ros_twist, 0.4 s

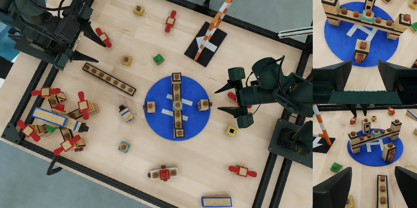R 2 -223 200, 1 88 -47, 100 -1 0, 48. L -27 176 87, 26 -64 -73, -82 -54 18, 49. Camera 158 31 766, -14 -7 -99, -38 93 -1

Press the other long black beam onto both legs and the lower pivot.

right_twist: {linear: {x: 0.000, y: 0.000, z: 0.000}, angular: {x: 0.00, y: 0.00, z: 0.00}}
right_gripper: {position: 0.049}
left_twist: {linear: {x: -0.025, y: -0.037, z: 0.049}, angular: {x: -0.26, y: 1.08, z: 0.95}}
left_gripper: {position: 0.049}
